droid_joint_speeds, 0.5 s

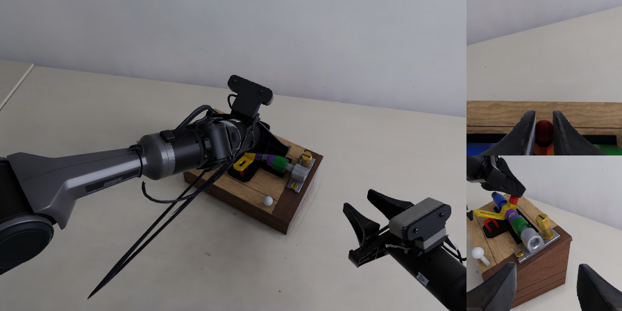R joints -16 92 -23 -66 -63 25, 334 -215 175, 74 63 -24, 65 -76 0, 46. L joints -41 119 -90 43 25 -54, 468 -22 167, 73 -25 -64, -33 -94 -1, 14. Camera 9 -63 697, 59 12 -80, 20 -98 0

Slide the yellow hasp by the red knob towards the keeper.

[0.00, 0.00, 0.00, 0.00, 0.00, 0.00, 0.56, -0.02, -0.06, 0.09, 0.06, -0.01, -0.08, 0.92]
